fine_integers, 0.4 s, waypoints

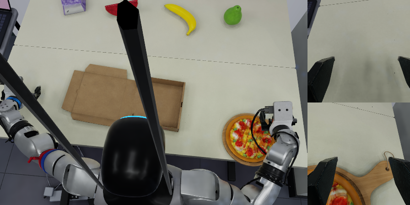R 279 -408 97, 84 -9 -53, 2 -98 21, 64. L 332 451 55, 84 6 -54, -1 -99 -12, 82. Camera -83 -38 927, 40 3 -91, 7 -100 0
27940,-40822,9711,26037,1823,14134,6414,33194,45073,5528,-26698,1085,-14457,8180

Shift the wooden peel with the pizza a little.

28171,-43560,7761,26580,-4386,10943,6426,33194,45073,5529,-26698,1084,-14457,8180
